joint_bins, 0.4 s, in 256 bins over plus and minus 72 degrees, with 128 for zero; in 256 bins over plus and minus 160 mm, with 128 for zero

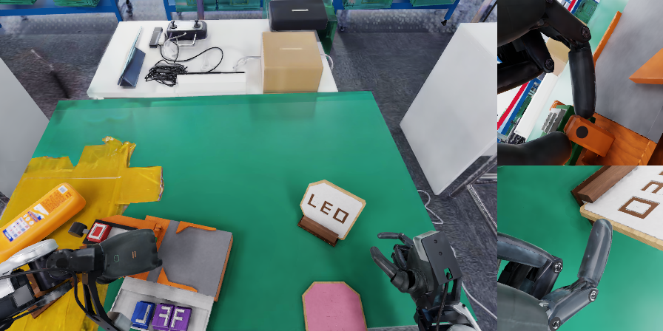R joints 8 -36 22 -98 -26 -24 -2, 370 -306 151, 55 78 -30, 74 -62 -27, 36, tips 79 128 64, 55 134 144, 33 95 74, 11 104 76, -11 113 68. L joints -42 40 -73 -88 -78 -3 -23, 369 205 77, 43 5 -90, 7 99 9, 13, tips 43 -128 80, 5 -124 143, -10 -96 73, -31 -98 75, -50 -97 68. Camera 153 -23 734, 59 -2 -81, -2 -100 1

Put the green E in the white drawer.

128 128 128 128 128 128 128 98 128 128 128 128 128 128 128 128 128 128 128 128 128 128 128 125 126 127 134 128 132 123 0 127 128 127 128 129 127 128 128 128 128 128 128 128 128 128
